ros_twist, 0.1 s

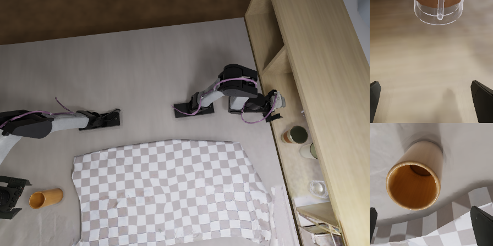R 317 -485 143, -1 -39 -92, -95 29 -11, 86. L 75 669 34, 11 99 -6, 99 -11 -1, 84. Camera 284 163 907, -22 3 -97, 13 99 0

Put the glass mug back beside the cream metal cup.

right_twist: {linear: {x: 0.000, y: 0.000, z: 0.000}, angular: {x: 0.00, y: 0.00, z: 0.00}}
right_gripper: {position: 0.087}
left_twist: {linear: {x: 0.007, y: 0.055, z: -0.018}, angular: {x: 0.01, y: 0.01, z: -0.04}}
left_gripper: {position: 0.085}
